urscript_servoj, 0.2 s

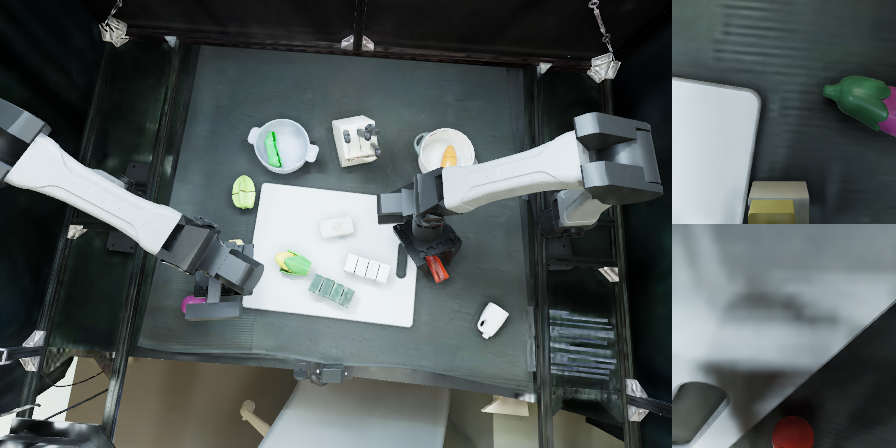R joints -2 108 63 -54 -20 63, -106 -204 19, -33 -18 -93, 47 -88 0, 52. L joints -21 92 54 -46 9 58, -106 224 26, -17 -1 -98, -9 100 1, 57. Camera -199 12 827, 21 0 -98, 4 -100 1
servoj([-0.0367, 1.8923, 1.0929, -0.9416, -0.3422, 1.0996]) # right
rq_move(75) # right
servoj([-0.3711, 1.6134, 0.9391, -0.8093, 0.1549, 1.0102]) # left
rq_move(58) # left

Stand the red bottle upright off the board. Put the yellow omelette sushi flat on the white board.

servoj([-0.0381, 1.8904, 1.0892, -0.9417, -0.3405, 1.0982]) # right
rq_move(218) # right
servoj([-0.3725, 1.6210, 0.9471, -0.8167, 0.1527, 1.0090]) # left
rq_move(196) # left
